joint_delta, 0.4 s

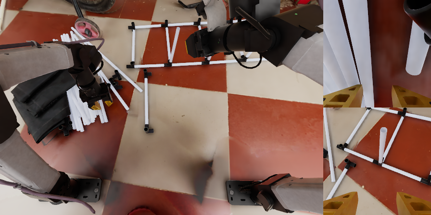R joints 24 94 84 -32 -6 1, 419 -99 235, 62 41 -67, 48 -87 -9, 39. L joints -8 115 78 -65 6 -32, 307 248 23, -22 -7 -97, 41 -91 -3, 29. Camera 71 -4 558, 39 2 -92, 1 -100 -2

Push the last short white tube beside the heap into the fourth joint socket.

R500500500500500500501 L499514499509502500501
